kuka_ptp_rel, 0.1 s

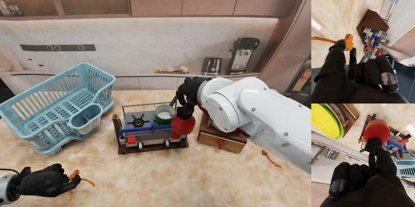R joints -44 -42 40 -121 -49 28 57, 468 -92 286, 0 34 -94, -100 0 0, 12, tips 2 -140 181, -3 -158 180, -10 -140 106, 3 -137 95, 18 -130 87. L joints 51 -9 1 -88 95 23 68, 307 281 105, 34 -30 -89, 17 -91 37, 23, tips -4 137 181, -2 171 177, -15 141 92, 4 140 85, 17 139 82. Camera 92 -13 692, 70 2 -71, 2 -100 -1

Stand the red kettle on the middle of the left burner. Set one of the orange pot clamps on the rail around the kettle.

R: PTP_REL {A1 1.23, A2 -2.57, A3 0.15, A4 1.91, A5 0.12, A6 -1.71, A7 0.57}
R: GRIP(0.0)
L: PTP_REL {A1 -0.27, A2 -0.57, A3 0.00, A4 -0.87, A5 2.43, A6 0.83, A7 -0.94}
L: GRIP(0.0)
